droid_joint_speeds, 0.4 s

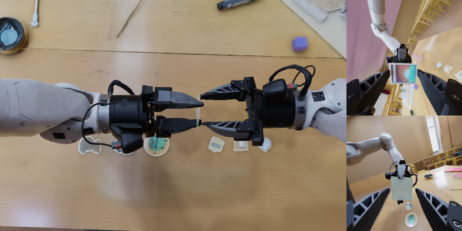R joints -163 37 111 -103 106 -41 59, 305 -65 211, -2 100 0, 94 2 -34, 62. L joints 163 59 -110 -108 12 -27 59, 305 -40 212, -1 -100 -3, -36 3 -93, 60. Camera 149 0 858, 23 0 -97, 0 -100 0

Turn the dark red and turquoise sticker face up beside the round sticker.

[0.49, -0.13, -0.34, -0.01, -0.26, 0.35, -0.08, 0.24, -0.35, 0.13, 0.23, -0.22, -0.56, -0.20, -0.51, 0.39]
